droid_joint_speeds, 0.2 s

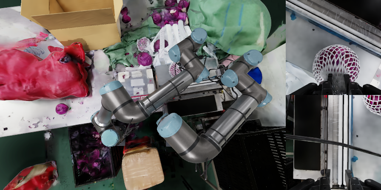R joints 44 -97 97 -90 -90 34, 399 -475 327, -1 0 -100, 99 17 -1, 31. L joints 36 -61 55 -83 -90 -89, 514 -235 323, 0 1 -100, -57 82 1, 26. Camera 91 30 1216, 21 0 -98, 1 -100 0

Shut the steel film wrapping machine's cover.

[-0.01, 0.00, -0.01, 0.01, 0.00, -0.01, 0.64, 0.00, 0.00, -0.01, 0.00, 0.01, 0.00, 0.26]
